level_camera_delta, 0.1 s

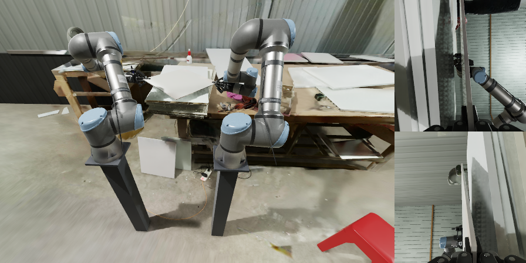R 126 497 1221, -87 -2 49, -3 100 -1, 6. L -369 478 1243, 99 3 -10, 3 -100 -4, 6. Camera 1483, 0 62 78, 100 0 0

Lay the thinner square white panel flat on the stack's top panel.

R499509504501500500494 L499512501501499500494
